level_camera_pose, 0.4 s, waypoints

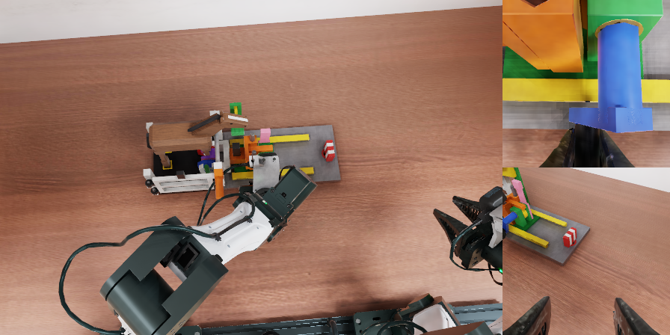R 351 693 170, -48 44 76, 85 0 53, 39. L 34 879 263, -5 82 56, 100 1 8, 12. Camera 910, 1 94 33, 100 -1 0
R588673293452544576585500553039 L509720316495582556600501508012

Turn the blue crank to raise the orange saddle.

R588673293453545576585500553040 L504714315495582556600500508000
